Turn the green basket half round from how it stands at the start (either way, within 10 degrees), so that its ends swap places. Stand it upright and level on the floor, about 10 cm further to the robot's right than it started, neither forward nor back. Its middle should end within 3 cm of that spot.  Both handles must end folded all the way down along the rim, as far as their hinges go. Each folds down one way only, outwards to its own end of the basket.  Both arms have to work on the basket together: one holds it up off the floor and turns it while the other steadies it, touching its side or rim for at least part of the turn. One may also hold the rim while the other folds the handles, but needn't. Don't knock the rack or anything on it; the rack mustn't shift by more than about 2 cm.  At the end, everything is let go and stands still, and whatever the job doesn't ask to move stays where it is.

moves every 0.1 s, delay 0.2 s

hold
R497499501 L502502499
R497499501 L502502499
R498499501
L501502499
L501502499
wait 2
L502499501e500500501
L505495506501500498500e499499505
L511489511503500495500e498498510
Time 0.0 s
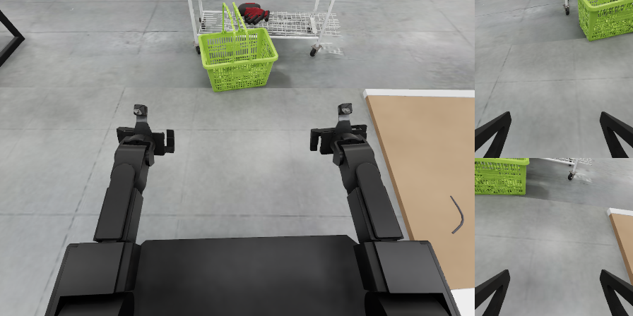C560 R572635350507553584599486500099e580611233 L436635349488555583599515504099e433611232

L518481518504501493500e497497517
L521472526505501492500e496495525
L523466529506501491500e494493530
L527465529506501490500e493491533
L531464529505502489500e493488535
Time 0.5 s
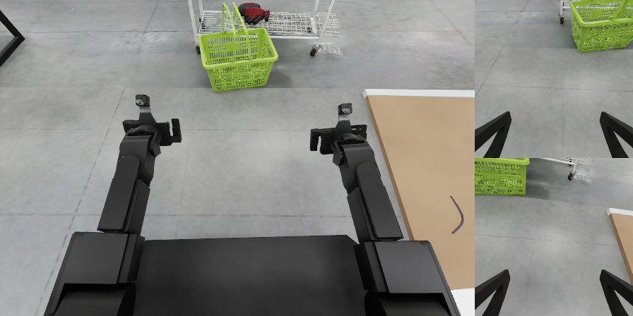C560 R572635350507553584599486500099e580611233 L444628357496551586600499506099e432609240

L535463529503503488500e493486539
L536462528502503487500e493483542
L539463525501503488500e492480543
L540466521498504489500e493477543
L542469517496505489500e493474543
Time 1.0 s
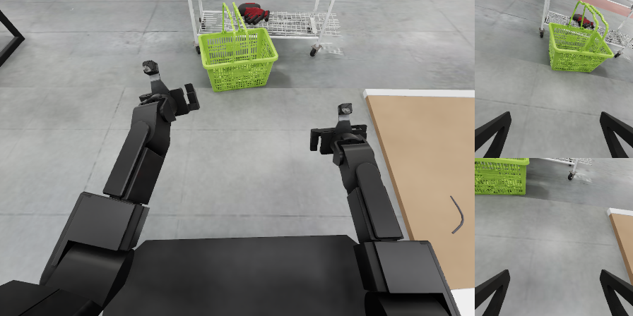C560 R572635350507553584599486500099e580611233 L461613370510548587596471505099e429602257

L539472513494504490500e493471543
L538476507491505493500e493467542
L535480503489506494500e493465540
L532483498488505496500e494463538
L525489494487504500500e494461536
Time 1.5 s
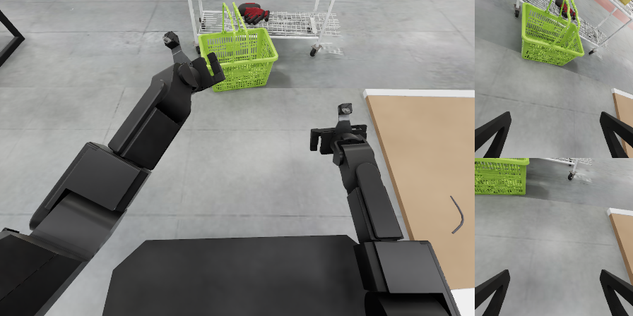C560 R572635350507553584599486500099e580611233 L481604374526557578588452506099e427590276

L521493489486504502500e494459533
L513496485484503503500e495458530
L506498483484502505500e495458527
L498499482484500508500e495458524
L492500479484500510500e496458521
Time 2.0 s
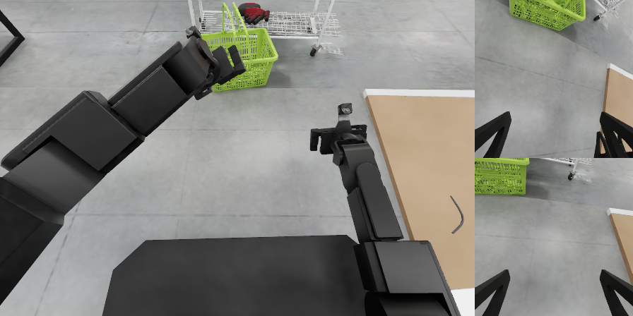C560 R572635350507553584599486500099e580611233 L493604366532580551586453519099e424570293

L487500478485499510500e496460518
L481499478485498511500e495462514
L477498480486497511500e496464512
L477496480487496510500e496466510
L474495484489496511500e496470507
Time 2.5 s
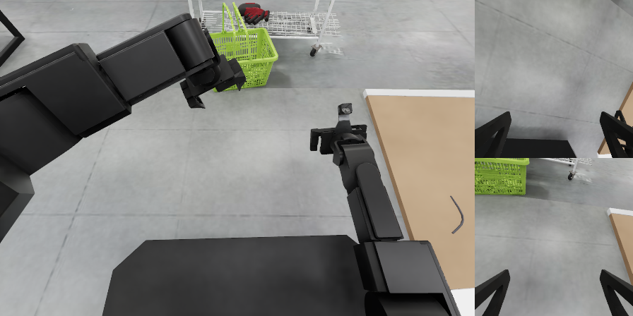C560 R572635350507553584599486500099e580611233 L489606351518596520590475535099e423552302

L476494484490497510500e497473506
L479494486492497508500e497476504
L482494490494497507500e497480503
L485494494496498506500e497485502
L491495497498499503500e498490501
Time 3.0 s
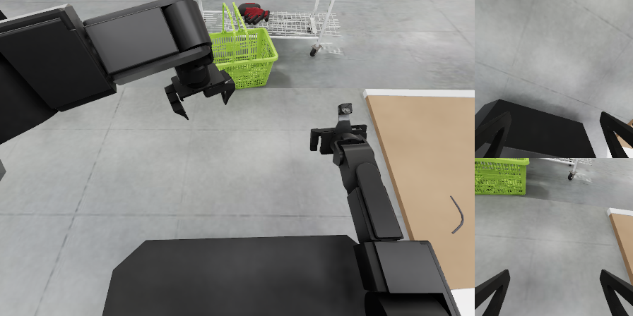C560 R572635350507553584599486500099e580611233 L479605342503600502590497544099e423541305

L494496500e497495500
L495497501
L496497502
L497497501
L497497501
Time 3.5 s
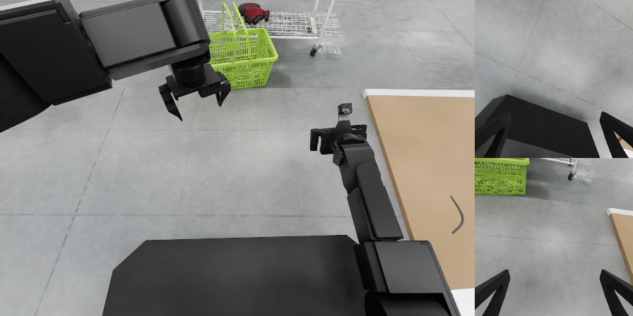C560 R572635350507553584599486500099e580611233 L478605341501600499589500545099e422538305

L497497501
L497497502
L499498501
hold
hold
hold
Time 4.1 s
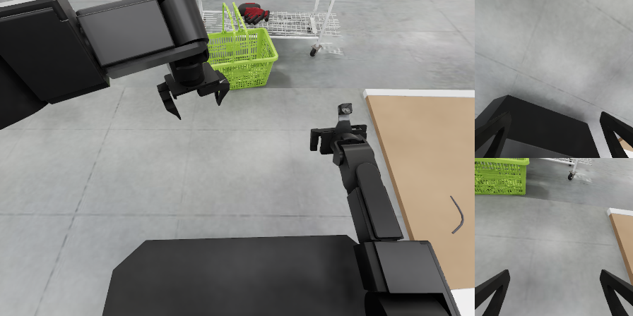C560 R572635350507553584599486500099e580611233 L477604341500600500589500545099e422538306

B505501499
B509503498
B514504497
B518505496
B520505495
B521505495
B521505495
B521505495
B521506495
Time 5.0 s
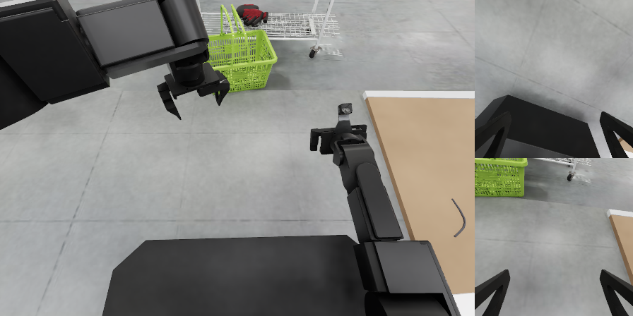C560 R573631349507553584599486500099e581607231 L478600339500600500590500545099e423533304

B521506496
B521506496
B521506496
B521505495
B520505495
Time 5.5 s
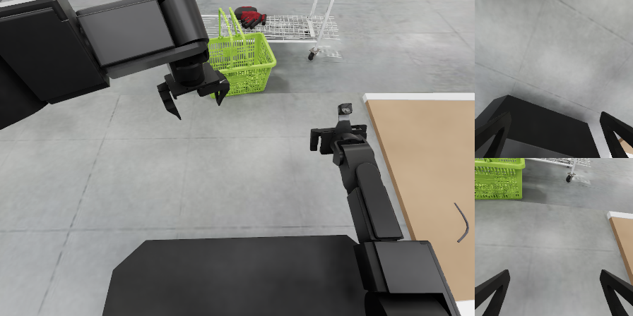C561 R569632350507553584599486501099e578608233 L474601341500600500589500545099e420535305

B520505495
B520505495
B520506496
B521506496
B521506496
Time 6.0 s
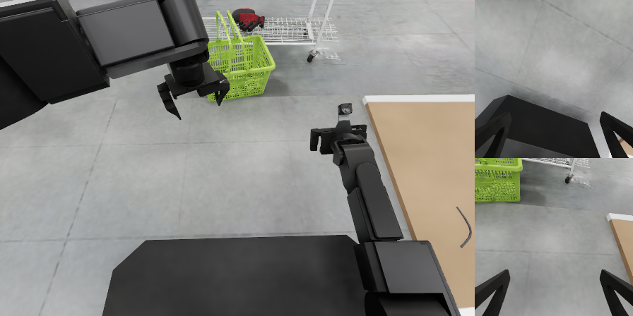C560 R568629353507553584599486500099e576605235 L473598344500600500589500545099e418531308

B521506495
B521505495
B521505495
B521505495
B520506496
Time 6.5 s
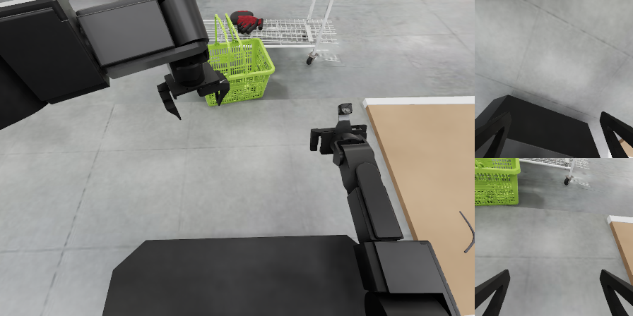C560 R571633352507553584599486500099e579609234 L476601342500600500590500544099e421535307

B520506496
B520506496
B520506495
B521505495
B521505495
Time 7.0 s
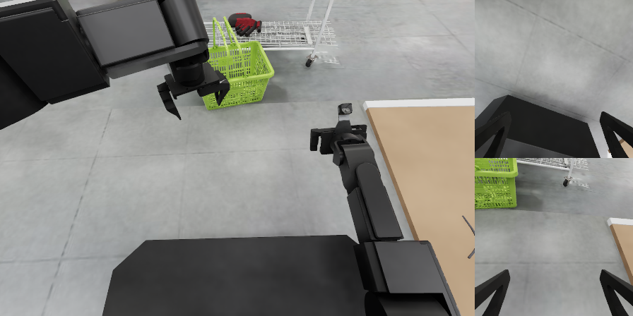C560 R566629353507553584599486500099e574605236 L471598344500600500590500545099e416531309

B521505495
B521506496
B521506496
B520506496
B520506495
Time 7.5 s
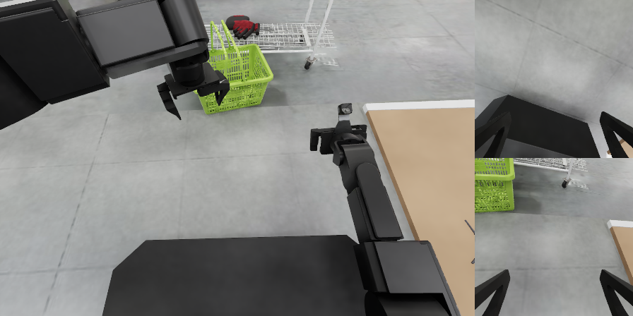C560 R570632352507553584599486500099e578608234 L475600342500600500589500545099e420534307

B520505495
B520505495
B521505495
B521506496
B521506496
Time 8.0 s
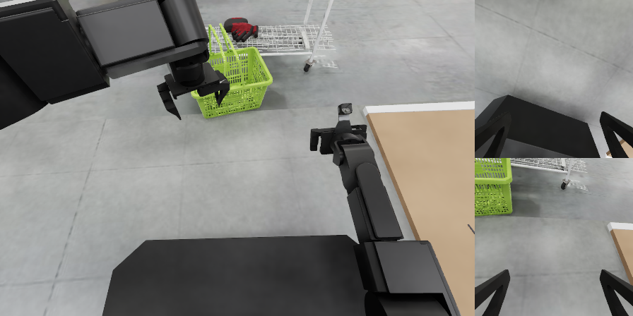C560 R568631349508553584599486500099e575607232 L473600341500600500590500544099e418533305

B521506496
B521506496
B520506495
B520505495
B520505495
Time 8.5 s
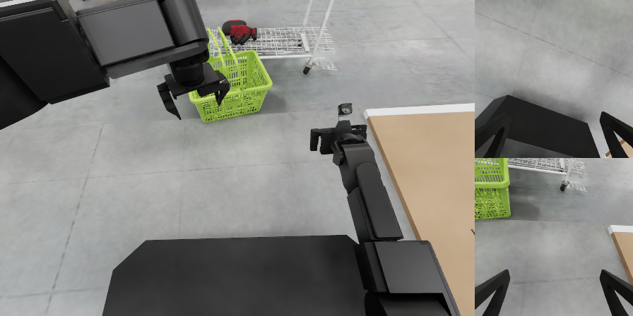C560 R571631350507553584599486500099e579607232 L476600341500600500590500544099e421533305

B520505495
B521506495
B521506496
B521506496
B521506496
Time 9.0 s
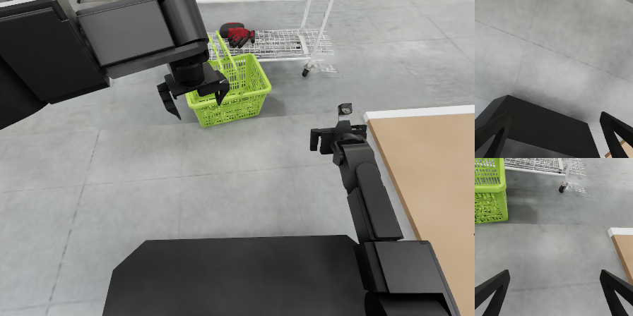C560 R567630352508553584599486499099e573607234 L472599344500600500590500543099e417533309

B520506495
B520506495
B520506495
B520505495
B521505496
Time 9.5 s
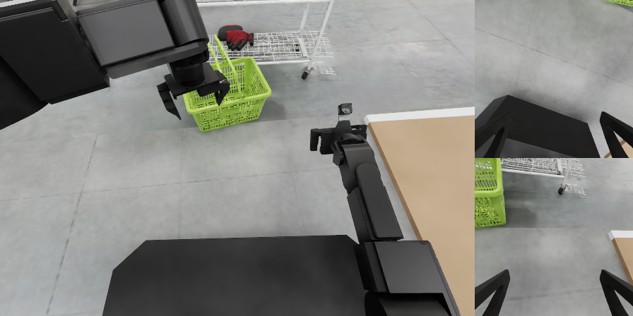C560 R573630354507553584599486500099e581606237 L479599345500600500590500544099e423533310

B521505496
B521506495
B521506495
B521506495
B520506496
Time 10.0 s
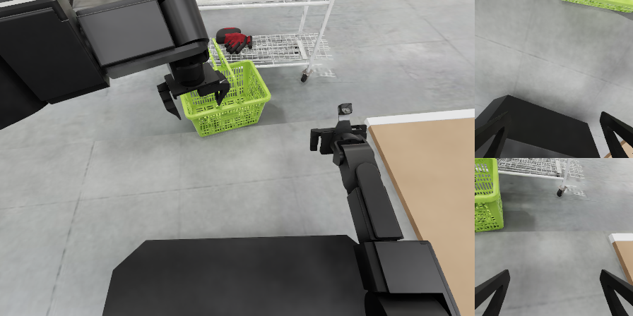C560 R570635350508553584599486500099e578611232 L476603341500600500590500544099e420537306

B520506496
B520506496
B520506495
B521505495
B521505495
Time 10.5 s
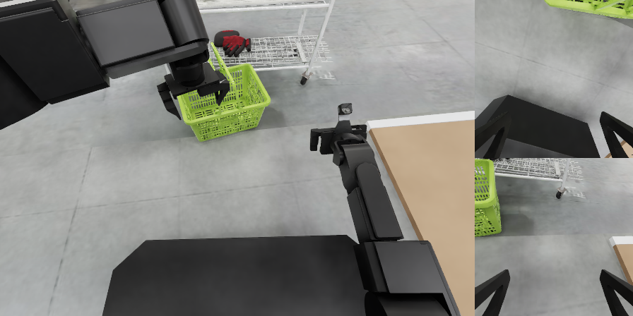C560 R568629351507553584599486500099e577606233 L474598341500600500589500545099e419532306

B521505495
B521506496
B520506495
B520506495
B520506496
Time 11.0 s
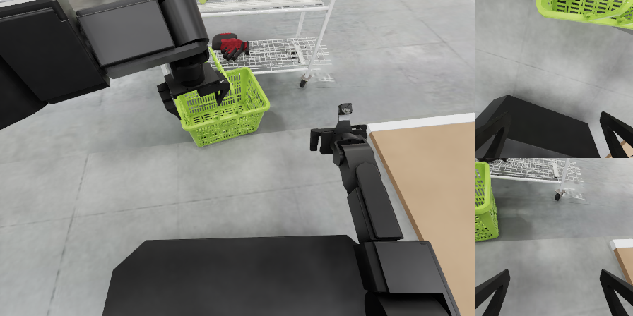C559 R571631351509553584599486499099e577607233 L476600344500600500590500543099e420533309

B520506496
B520506496
B521506495
B521506495
B521505495
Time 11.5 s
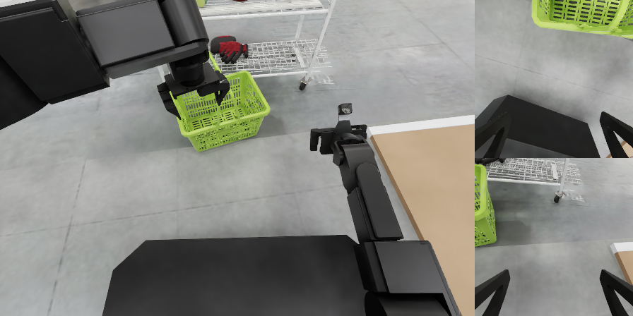C560 R570628352508553584599486499099e577604235 L475597344500600500590500544099e420530309

B521505495
B520505496
B520506496
B520506495
B520506495
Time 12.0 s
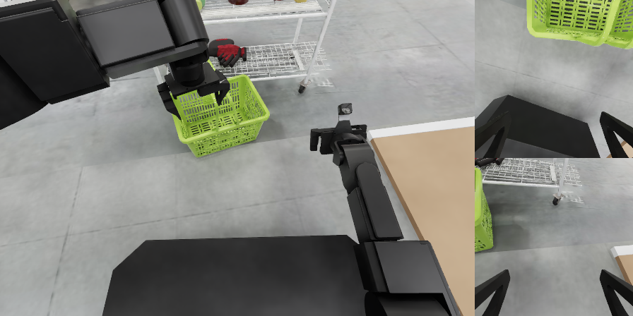C560 R569632356507553584599486500099e577608238 L474601347500600500590500544099e419535311

B521506495
B521506496
B521506496
B520506495
B520506495
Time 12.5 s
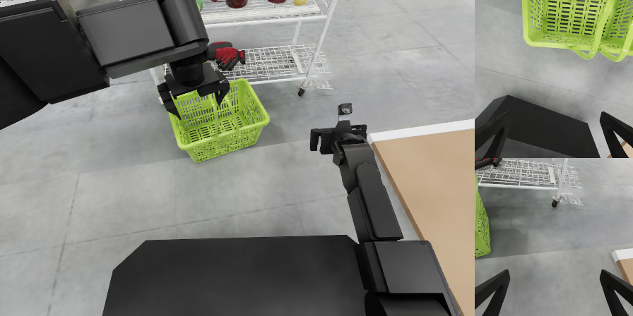C560 R570631350507553584599486500099e578607232 L475599341500600500590500544099e420533306

B520506495
B520506495
B520506496
B521506496
B521506496
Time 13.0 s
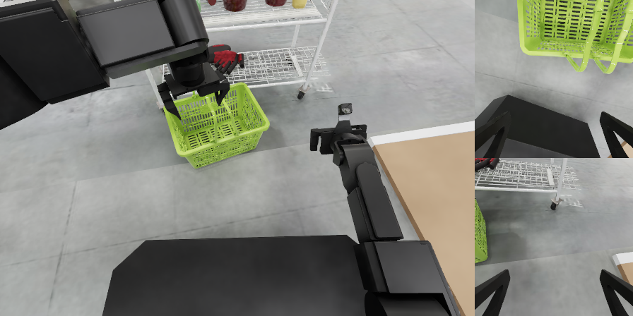C560 R572631352508553584599486500099e580608234 L477600343500600500590500544099e422534308

B521505495
B521505495
B520505495
B520506495
B520506496
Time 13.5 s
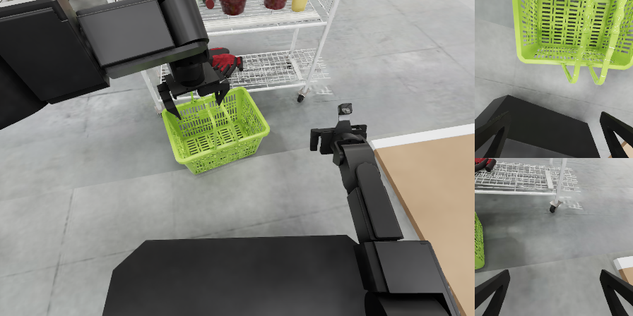C560 R572630352508553584599486499099e579606235 L477599344500600500590500544099e422533309

B520506496
B520506496
B521506495
B521506495
B521506495
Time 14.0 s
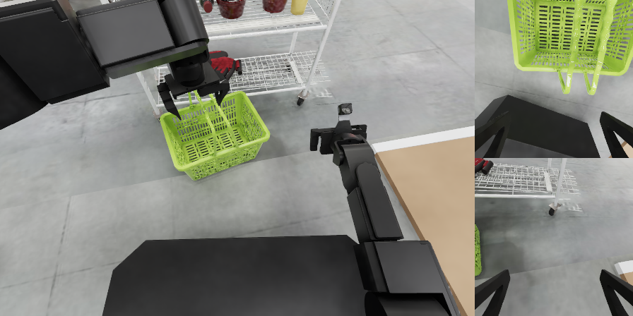C561 R571633348509553584599486499099e577609230 L476602340500600500590500543099e420535306

B521506495
B520506496
B520506496
B520506495
B520506495
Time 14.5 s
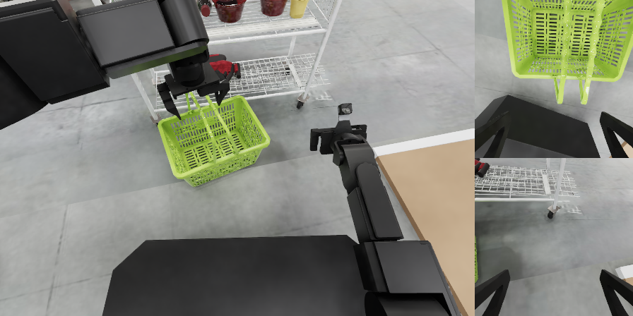C560 R566631352507553584599486500099e574608234 L472600343500600500590500544099e417534308

B520505495
B520505495
B520505496
B521505496
B521505496
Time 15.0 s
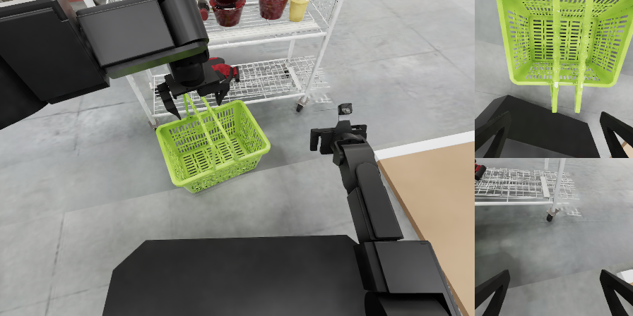C561 R567630351508553584599486499099e574606233 L473599342500600500590500544099e417533308

B521505495
B521505495
B521505495
B520505495
B520505496
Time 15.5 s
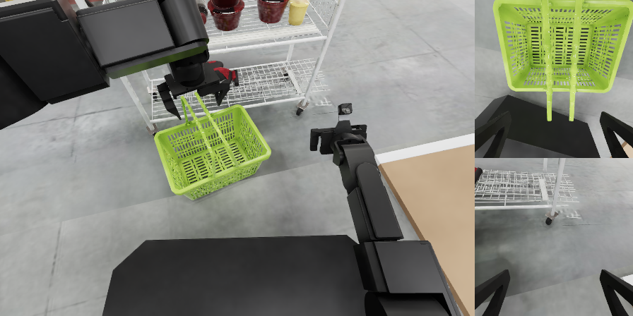C561 R571632350507553584599486500099e579608232 L476600341500600500590500544099e421534305

B520505496
B520505496
B516504497
B511502498
B507501499
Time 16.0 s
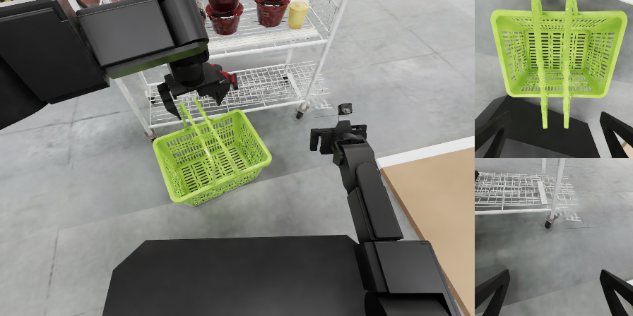C559 R573630353507553584599486500099e581606235 L478598344500600500590500545099e423532308

hold
hold
hold
hold
R491499498498496502495 L500500500501500499480
R481498496496493504495 L500500500501500499480
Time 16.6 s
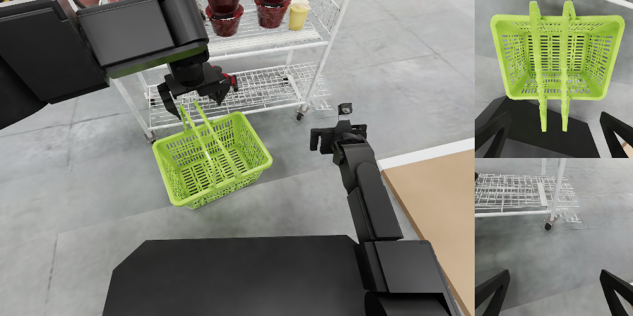C560 R571630351509553584599486499099e577606234 L476599343500600500590500543099e420532309

R472495496495489505495 L500500499501500498491
R465492497494486507495 L500501499
R468493499494485506495 L500504497501500497500
R472492501495485506495 L501506497501500497500
R474497501494486506495 L501506496
